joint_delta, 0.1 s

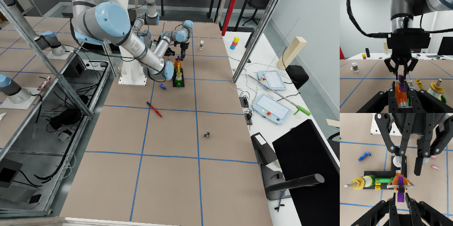R joints 31 -22 71 -102 116 240, 460 95 162, -10 -1 -100, -7 100 0, 33. L joints 0 -116 -114 -83 -20 -94, 380 106 204, 94 2 -35, 3 -100 0, 30. Camera 402 -1118 1009, -2 56 -83, 100 6 1

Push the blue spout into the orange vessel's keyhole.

R502502499501500500499 L500500500500500500501
